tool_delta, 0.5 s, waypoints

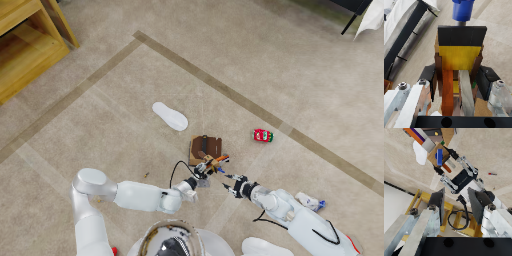R 162 1113 276, -53 71 47, -32 34 -88, 30. L 126 1234 385, 67 31 67, 29 73 -62, 44. Camera 1531, 2 90 43, 100 -2 0

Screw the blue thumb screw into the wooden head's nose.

R525485521521507502499 L501498500501501501456
